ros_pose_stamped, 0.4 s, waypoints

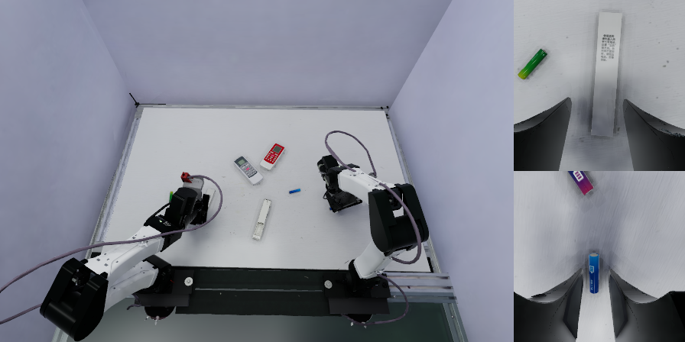R 267 -283 17, 11 -44 -89, -97 -25 1, 26. L 236 216 46, 72 -13 -68, -18 -98 -1, 54. Camera -148 0 962, 51 1 -86, 2 -100 0
right_pose: {position: {x: 0.2675, y: -0.2825, z: 0.0173}, orientation: {x: 0.769, y: -0.594, z: 0.183, w: 0.147}}
right_gripper: {position: 0.0256}
left_pose: {position: {x: 0.2363, y: 0.2161, z: 0.0465}, orientation: {x: 0.913, y: -0.086, z: 0.398, w: 0.032}}
left_gripper: {position: 0.0540}

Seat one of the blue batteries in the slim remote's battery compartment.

right_gripper: {position: 0.0251}
left_pose: {position: {x: 0.2498, y: 0.2069, z: 0.0527}, orientation: {x: 0.892, y: -0.110, z: 0.435, w: 0.054}}
left_gripper: {position: 0.0541}
